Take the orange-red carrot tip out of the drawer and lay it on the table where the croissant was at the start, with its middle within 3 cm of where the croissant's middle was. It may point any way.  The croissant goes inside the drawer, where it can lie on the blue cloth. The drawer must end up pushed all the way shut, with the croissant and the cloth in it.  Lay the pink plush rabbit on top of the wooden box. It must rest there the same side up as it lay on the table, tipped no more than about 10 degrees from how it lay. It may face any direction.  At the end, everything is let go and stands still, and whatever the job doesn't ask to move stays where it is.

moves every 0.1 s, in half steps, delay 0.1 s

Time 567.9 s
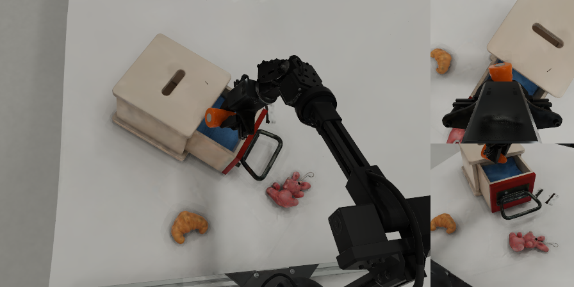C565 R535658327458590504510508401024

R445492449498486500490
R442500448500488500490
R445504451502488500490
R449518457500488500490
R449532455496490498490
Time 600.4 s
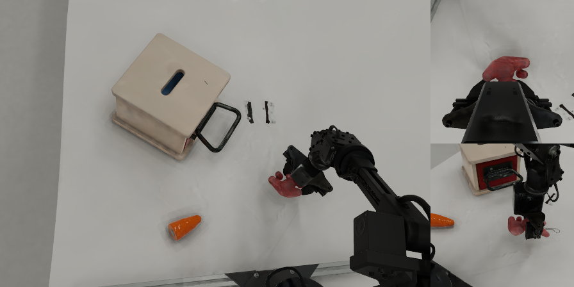C565 R573676312492600497569503428037

R426450544500490500490
R431466537498490500490
R443478530496494498490
R443478530498494498490
R441478530498494498490
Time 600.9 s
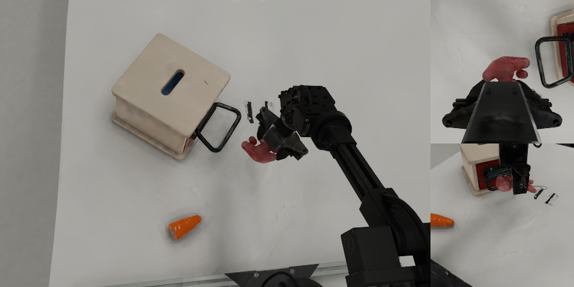C565 R558664323492600498572505430037

R441478530498494498490
R439480532498494498490
R439480534500494498490
R439482532500494498490
R437488533498494498490
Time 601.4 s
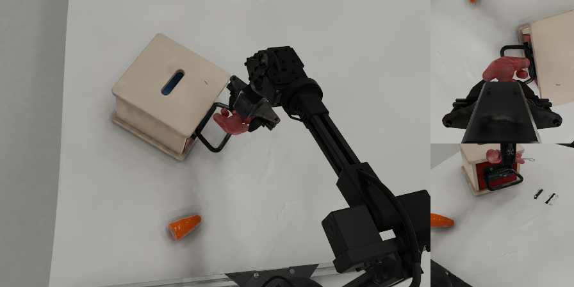C565 R544656331491600498573505432037

R435494535498494496490
R447500528498496496490
R454510523
R460514520498496498490
R465514516
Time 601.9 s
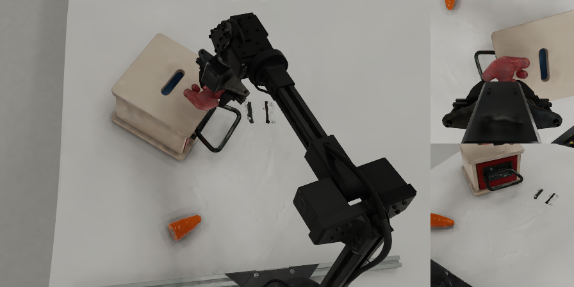C565 R532653339492600498574505433037

R473520511
R481524506500498498490
R486526503
R488520503
R492520503
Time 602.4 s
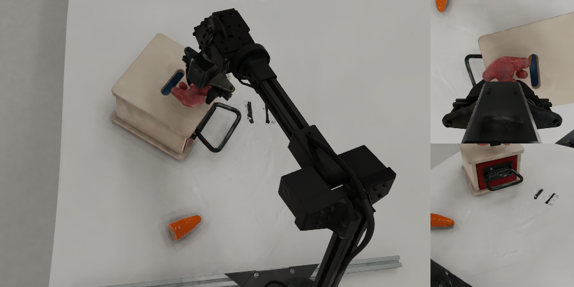C565 R527656341492600496575503434037

R494522501
R496524498
R496524496
R496520496498498498520
R496514498500498498520
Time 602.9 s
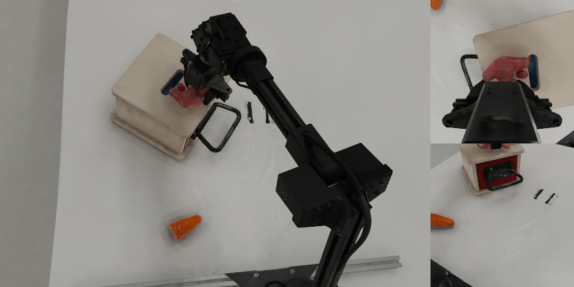C565 R527659342492600497575504434038

R496510498500498498517
R496508498
R496510498
R496510496
R496506498
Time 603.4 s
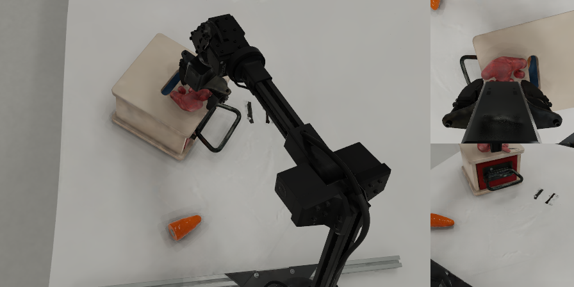C565 R527659342492600497575504435055

R500506500
hold
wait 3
R500478500
R500456500
R500424500
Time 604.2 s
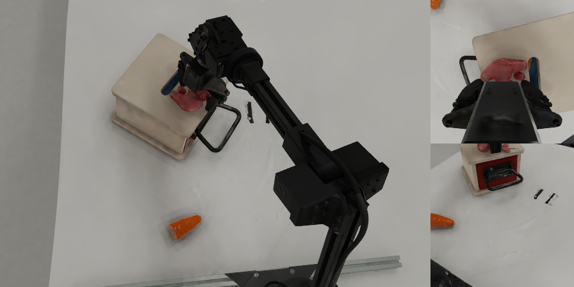C565 R526659341493600496576503435055

R498402500
R498410502
R498424500
R500458500
R500480500
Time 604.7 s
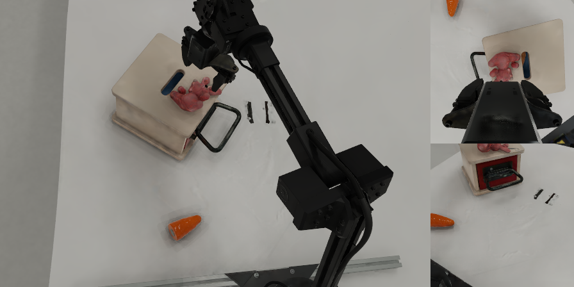C565 R526643342494600495576501435055

R502490498
R502492498
R500490498
R502492498
R502496500
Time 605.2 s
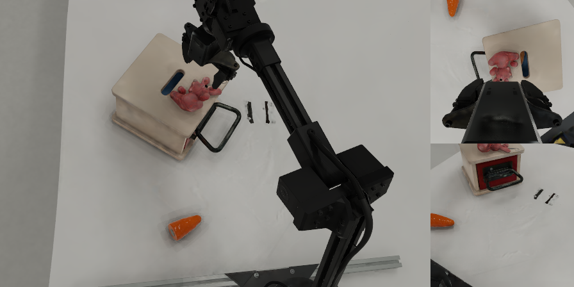C565 R526642342494600495576502435055

hold
hold
hold
hold
hold
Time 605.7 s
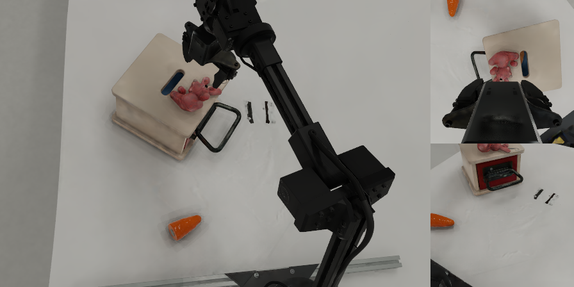C565 R526642342493600495576502435055

hold
hold
hold
hold
hold
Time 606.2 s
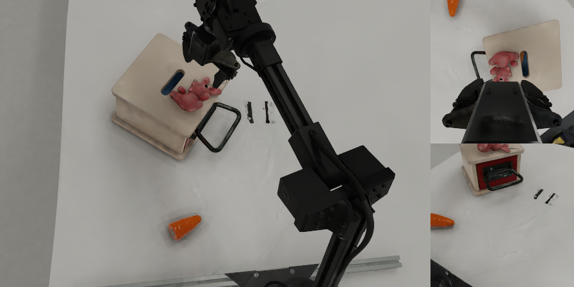C565 R526642342493600495576502435055

hold
hold
hold
hold
hold
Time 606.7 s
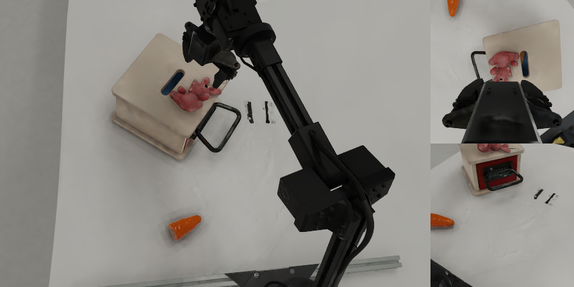C565 R526642342493600495576502435055

done
